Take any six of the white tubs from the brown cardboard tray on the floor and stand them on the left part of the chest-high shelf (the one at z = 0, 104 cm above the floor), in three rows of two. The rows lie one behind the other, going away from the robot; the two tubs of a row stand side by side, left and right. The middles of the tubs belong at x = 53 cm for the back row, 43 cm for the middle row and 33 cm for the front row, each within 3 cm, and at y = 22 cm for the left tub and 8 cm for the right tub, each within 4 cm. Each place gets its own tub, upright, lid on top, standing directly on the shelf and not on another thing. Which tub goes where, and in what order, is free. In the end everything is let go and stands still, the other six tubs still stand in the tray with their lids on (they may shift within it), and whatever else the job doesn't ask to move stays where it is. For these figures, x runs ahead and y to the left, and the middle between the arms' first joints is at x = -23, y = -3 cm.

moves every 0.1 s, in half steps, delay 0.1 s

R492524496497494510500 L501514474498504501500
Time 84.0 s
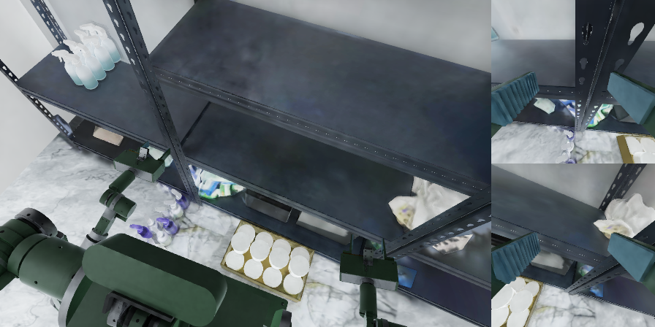C561 R599735311532540586593472479086e572726167 L415733399530539587594501467086e363738265

R488554490494490517500 L503530445496508501500
R487560488492490520500 L502536437496508501500
R490558489492490518500 L512544446497508503500
R492560490488488515500 L522556456495512504500
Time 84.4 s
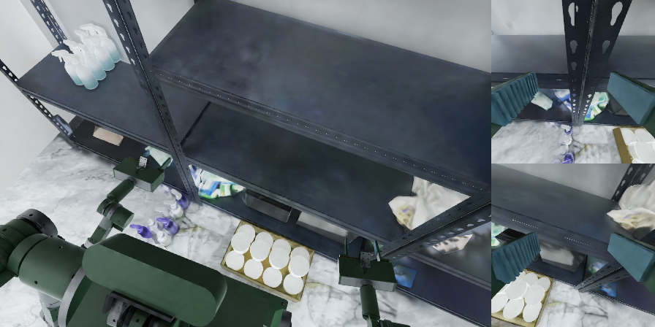C561 R595743310521545587598483486086e579722165 L416738390534540585593501463086e359736256

R492560490488488515500 L527558458492512503500e472484476
R497560491490490512500 L530558461492512503500
R499562492489490510500 L532560467493514505500
R500562494489488510500 L533560469495514504500
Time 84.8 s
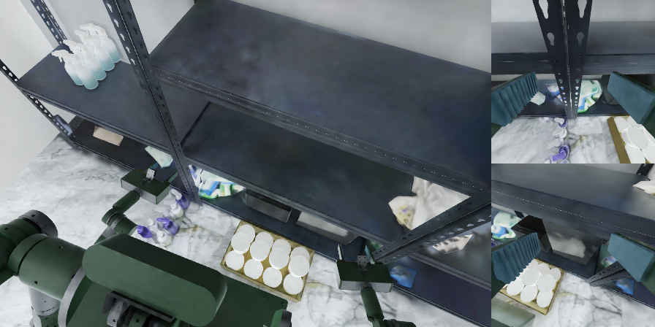C561 R593755309507553585600494495086e592717164 L422749383540544580590500456086e356733251

R502560495488486507500 L534558470495514504500
R507560495489486504500 L536560472493514505500
R507560495491486503500 L535560474493514505500
R504560494490484502500 L535560474495514504500
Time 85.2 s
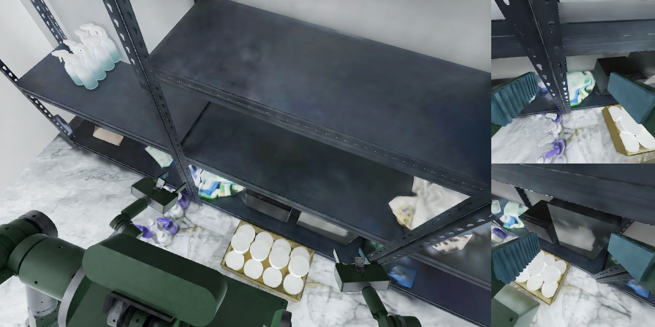C561 R592768308495559581600500505086e605712168 L430761377546549574585500447086e354732251

R500560496491482499500 L535558474495514504500
R500558496492482496500 L535558474495512504500
R493556494492482496500 L537558474493512505500
R485554493495480498500 L537558474493514505500
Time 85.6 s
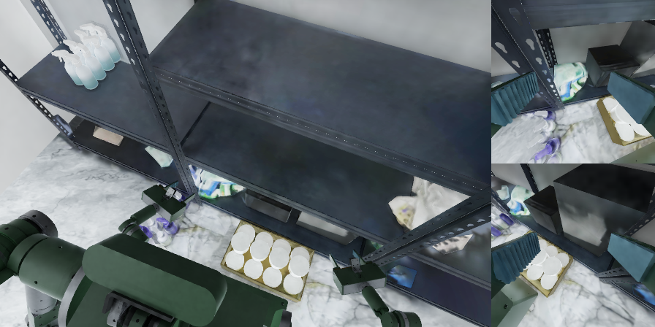C561 R590779308485563576598501519086e616708174 L438773371551553568580500440086e353733253

R482554492495480498500 L538558475496514506500
R481552490495484498500 L537556474496512506500
R477550489495484498500 L538554469493512505500
R472550489496484500500 L535554468494512507500
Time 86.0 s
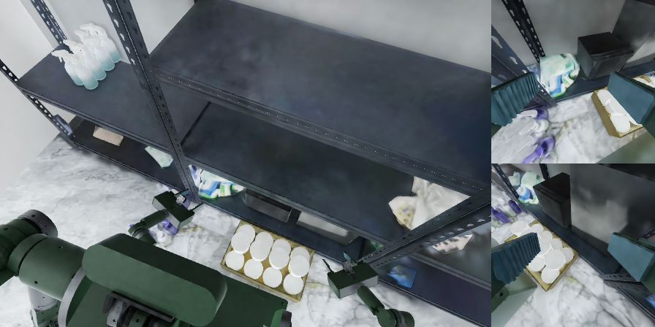C561 R584790306475565572595501532086e623707181 L446784366555557561574500433086e354734256

R473548491497486499500 L535550462494512507500
R473548491497488499500 L535546455492512507500
R472548489497490499500 L534544453492510507500
R471548490497492499500 L536550463496510506500
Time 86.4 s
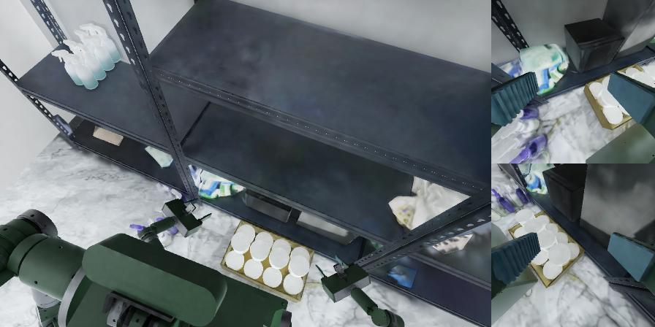C561 R579800304469567568591500541086e624709186 L454794358558562554568499427086e356736259

R471550490499494498500 L536556470496512506500
R471550490500494500500 L535556474496514506500
R473552491 L536550470496514506500
R475554490e446540492 L536548463496512508500
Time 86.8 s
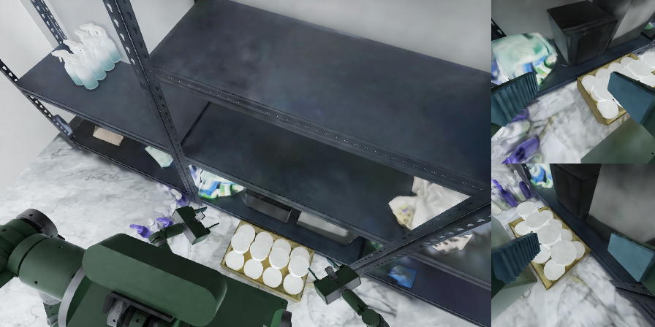C561 R573809303467567567589499545086e620714188 L463805352559566547562500422086e360738261

R474554488e438542487 L536548459495512508500
R477556489 L534550460495512508500
R480556492 L533552462495512508500
R480556492501502502500 L532552460495512508500
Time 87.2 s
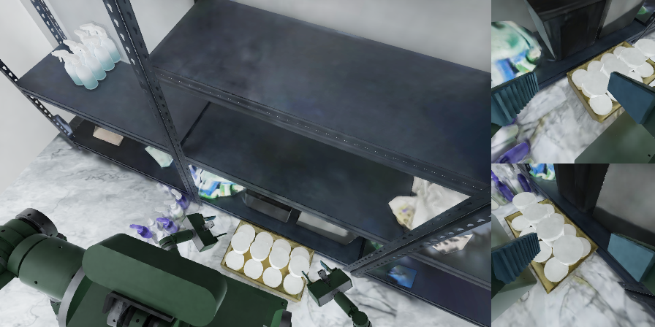C561 R569820302467567567589499545086e608723187 L471814344559570539555500417086e366739264

R485558493 L527556464496510508500
R486558492 L524560468496510508500
R490556495 L523558470496508506500
R492534496 L511536483497506503500
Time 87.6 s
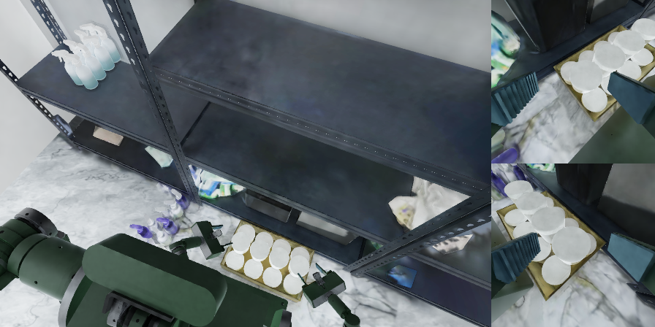C561 R567832301467566567589499545086e595730188 L478825337558574533549500413086e372741266

R496522495 L504534488
R499522496 L500542489500502504500e520502501
R499522496 L498542488
R499516496 L500532489499502503500
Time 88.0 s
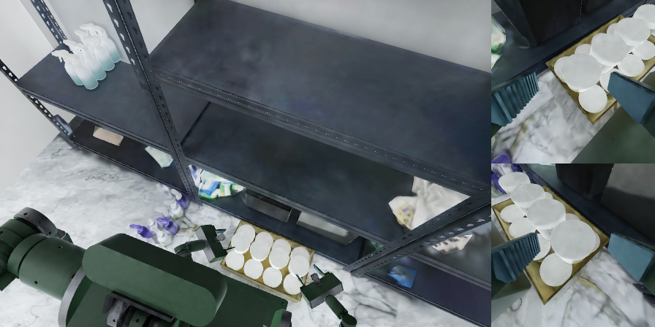C561 R566837301467566567590499544086e589733190 L480833335558576531547500412086e377741268

R499514496 L500528494
R499512496 L496524495
R499510496 L495520493501502502500
R500508496 L495516493
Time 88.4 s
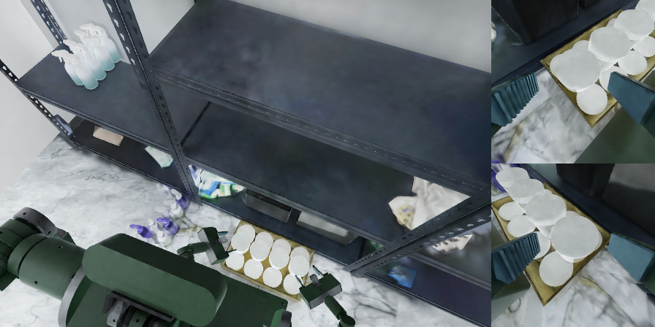C561 R565840300467567567590500544086e587734191 L482837334558576530547500412086e380742268

R501506497 L494514496
R501504497 L493512498
R499502496e490502497 L493514498
R499502496e490502497 L492516496
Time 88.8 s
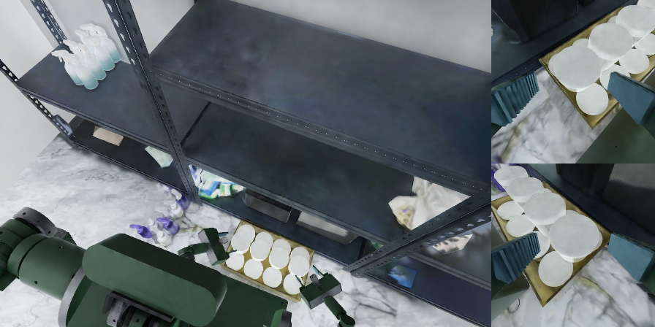C561 R566840301467566567590499544086e586734192 L482839333558576530546500411086e381742269

L492514496
R500502496 L492510496
L492506496
L492506496
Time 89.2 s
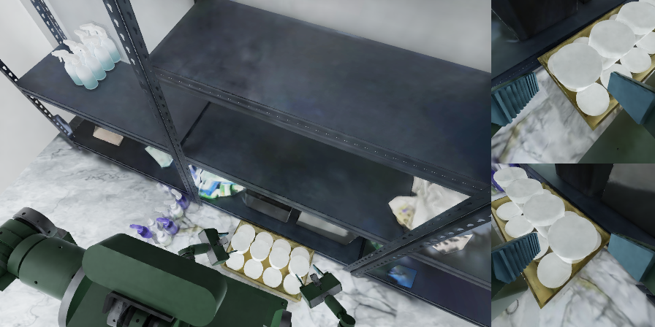C561 R566840301467566567590499544086e585735192 L482840333558576530546500411086e382742269

L492506496
L493504498
L495504498
L497502499
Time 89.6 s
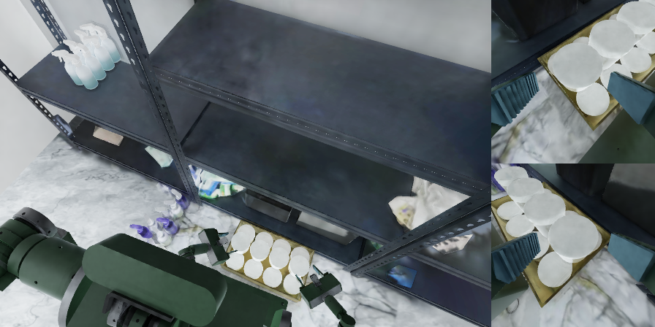C561 R566840301467566567590499545086e584735192 L482840333557576530546500411086e383742269

hold
R501528497500502500500 L503530497498502501500
R504556494 L508560493
R499544496 L509546497
R495542508 L520542501
R493556515 L524556506
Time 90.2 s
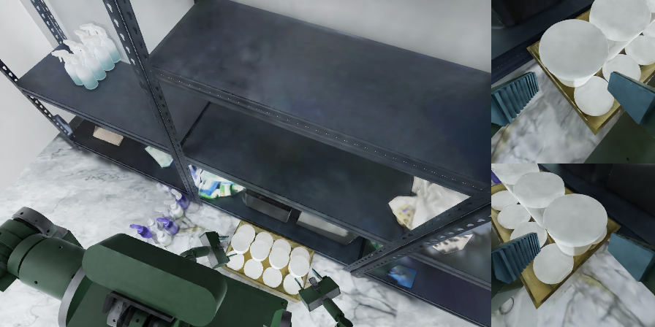C561 R566850299468567567590499544086e578738197 L482851332557577529545500411086e389742272

R491542516 L521542505
R491526521 L523524511
R491528521 L521528511
R491524521 L521522511
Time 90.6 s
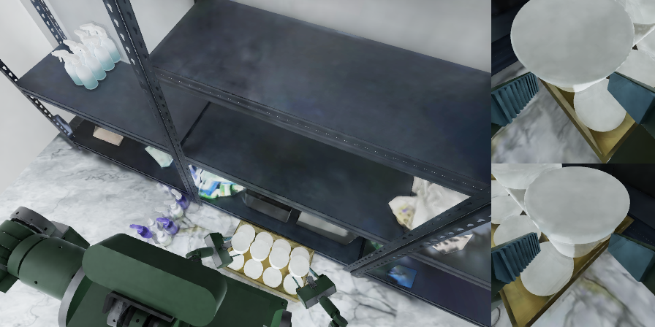C561 R565859302468567567590499544086e573741208 L486860333557577529545500411086e401741276

R492516518 L518514508
R496510512 L511510507
R496506508 L508506505
R500504504500502500460 L506502504500500500460
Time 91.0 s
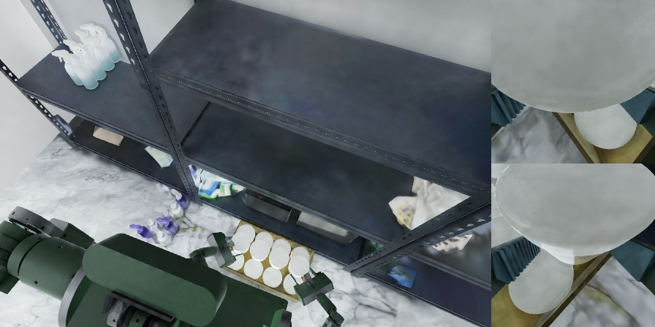C561 R564862305468567567590500544086e570742216 L489863334557577529545500411086e409739281

R499500503500502500460 L503500501500500500460
R500500500500500500460 L501500502500500500460
R500500500500500500460 L501500502500500500460
R500500500500500500460 L500500500500500500460
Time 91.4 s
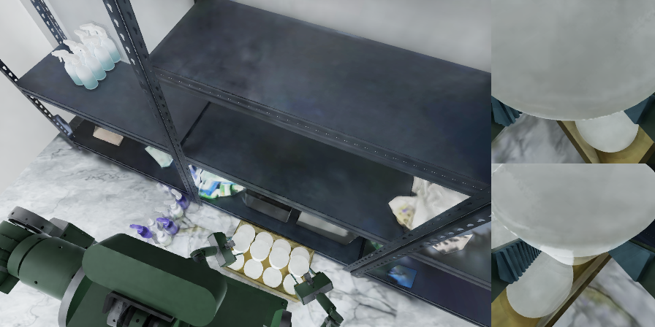C561 R563862305468567567590500543082e569742216 L489863335557577529545500411082e410739282

R500486500 L500486500
R500472500 L500472500
R499456498 L499456498
R502446495 L499446496
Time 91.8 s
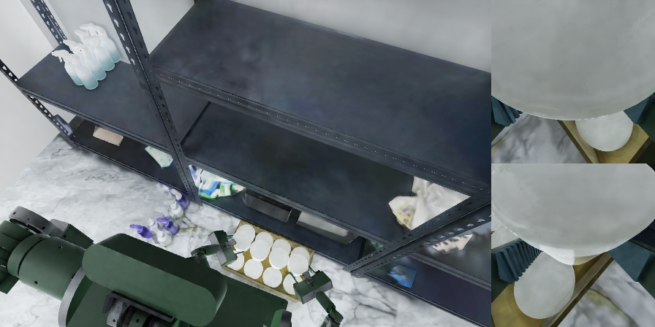C561 R562858306468567567590500543082e572741211 L490858336557577529546500411082e405740279

R502420495 L490422502
R506400493 L483402506
R517390487502496499490e575458421 L463398516499496498490
R525388482502494499490e581452430 L448402526499494498490
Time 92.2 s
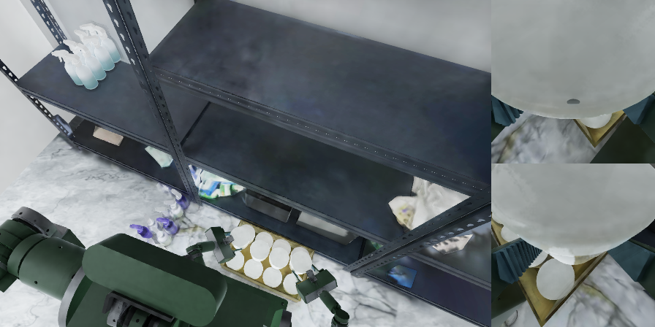C561 R563840305467566567590501543082e584736195 L487841336557577529546499411082e387742273

R529388481501494497490 L437410532502492499490
R532390477501494497490 L431414534502492499490
R534390477502492499490 L427416538502492499490
R537390478502494499490 L427418540501492497490
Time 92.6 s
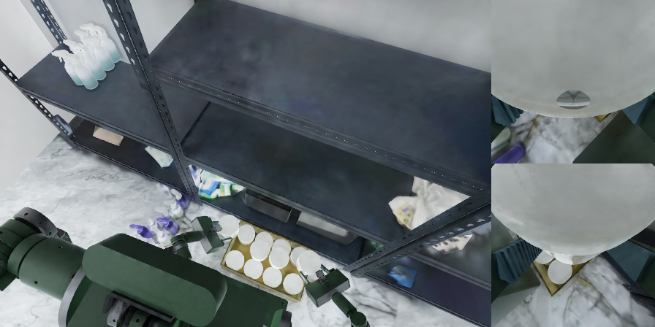C561 R568816301464566567589501547082e602724183 L474822344556576533551500414081e370741272

R537390478501494497490e561434458 L425422540499492498490
R534390477501494497490e551434460 L422422542500492500490
R531400480 L420422544502494499490
R525410482500496500490 L420424544502494499490
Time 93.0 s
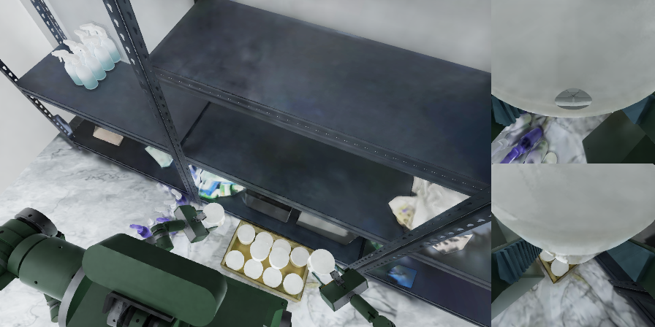C561 R574793297462565566587501550081e615711175 L459805352555575536556499417081e354738274

R517446489 L442446532
R509478497 L466468519502496499490
R504494499 L475482513
R499494498 L482484509
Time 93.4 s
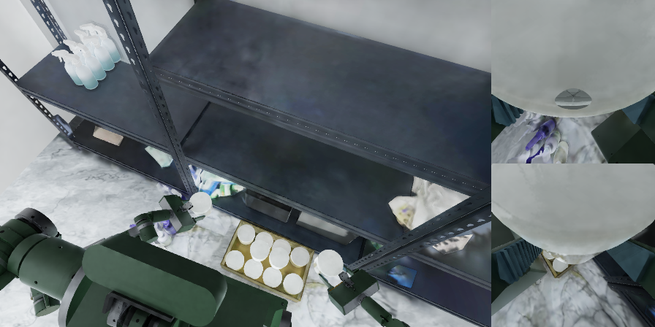C561 R578784295461565565586501551081e621703172 L448795358554575539559500419081e344735277

R502494499 L486486507
R502494499 L490488508
R502496499 L491492505
R500496500 L493492505
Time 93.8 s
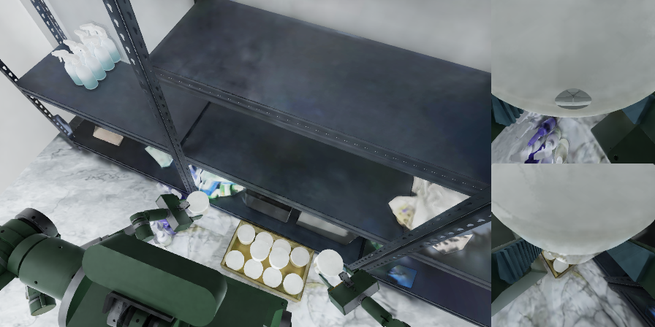C561 R577783294461565565586501551081e621702172 L445793359554575539559499419081e341734278

L493492505
R502496499 L493492505500498500490
R502496499 L493494505
L495494504
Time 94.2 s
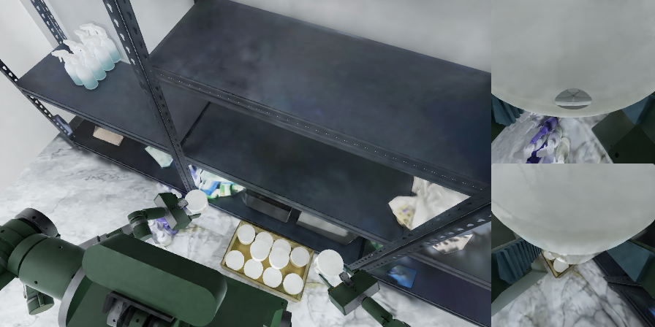C561 R577782294461565565586501551081e622702172 L443792359553575539560499420081e340733278

L499496503
hold
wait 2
R509462495 L473476514499498498490
R516424490 L445452529501496497490
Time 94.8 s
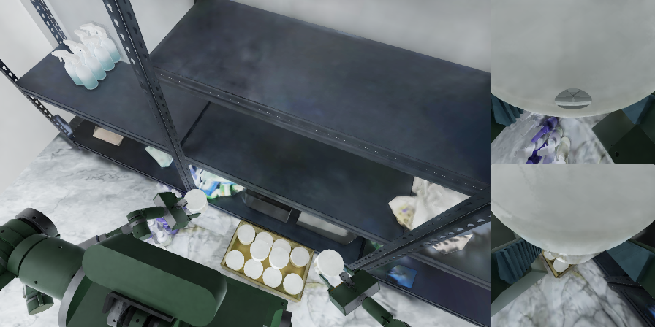C561 R578780294461565565586501551081e623700171 L442790360553575539560499420081e338732279

R521400488502498499490 L425436540502496499490
R522390485 L421430540500496500490
R520386486 L417428541
R517386487 L417428541502498499490
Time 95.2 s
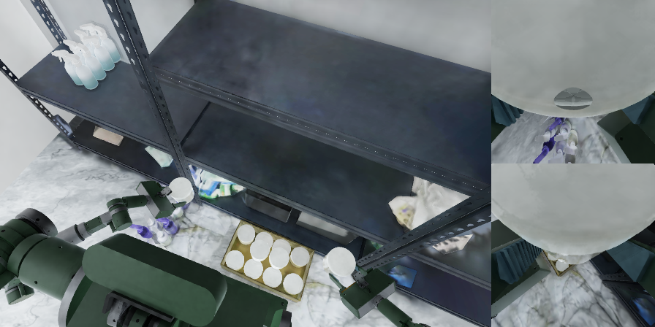C561 R581759292460564565586501551081e631684168 L427777368553574541563498422081e324723285

R513384489502502499490 L417426541
R512384491 L418426539
R507384495499502498490e534368511 L420422538
R506384498499504498490e533342526 L422420537
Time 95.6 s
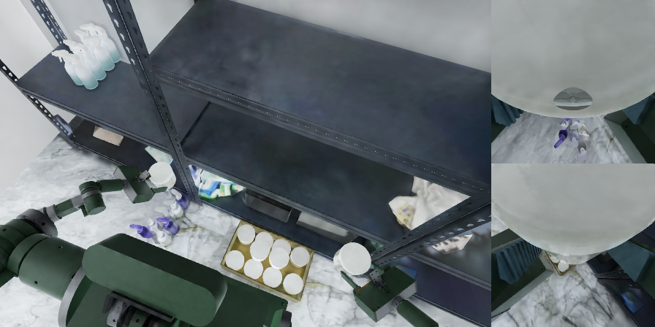C561 R584735290461564566587502550081e640659169 L410761378553573542564499423081e306705294

R502384499 L424418537
R500384500501504497490 L426418531e444376521
R495384504499506498490e486330531 L434412529e459392504
R495384508499506498490e467370504 L439408525
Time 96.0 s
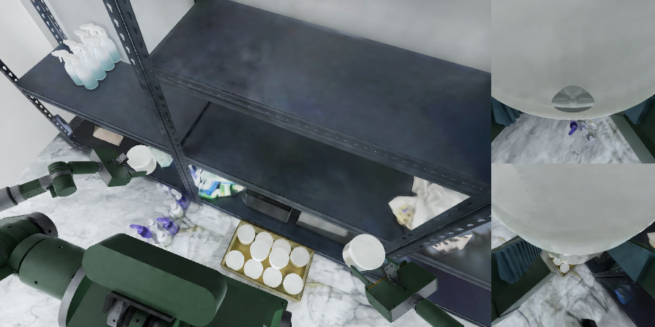C561 R583710290463564568588502547081e643626174 L394742386553573543564499423081e293681299

R492384512501506497490 L447402519
R490382514501506497490 L453400517
R485384516501506497490 L464394513
R482384520501506497490 L473386512
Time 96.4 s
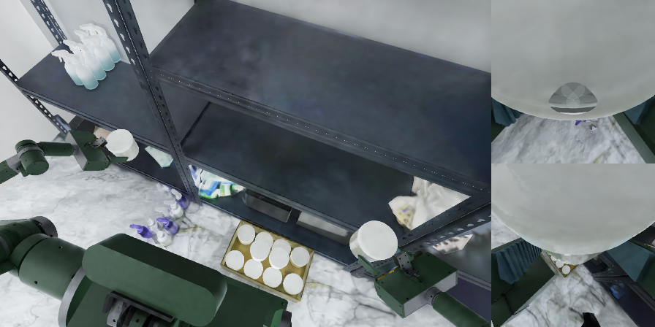C561 R581686292466564569590502543081e635604173 L383722389552574542564499423082e289672297

R480386522501506497490e459450487 L485382506502498499490
R478386527502506499490e463456492 L492382503
R476386532502506499490 L504382499502496499490
R475390535499506498490 L511380496500494500490
